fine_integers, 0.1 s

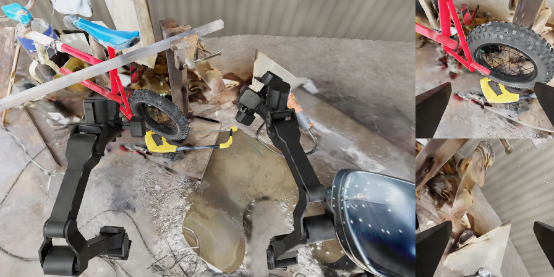R 485 -143 404, 89 34 -29, 43 -46 77, 86. L 356 276 359, 79 0 -61, 1 -100 1, 86. Camera -115 -19 1003, 54 1 -84, 6 -100 2
48460,-14267,40386,18150,13909,16192,8575,35598,27647,35881,28158,212,13820,8600

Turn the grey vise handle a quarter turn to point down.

50282,-10187,42187,14282,15520,16356,8600,35598,27647,35881,28158,212,13821,8600
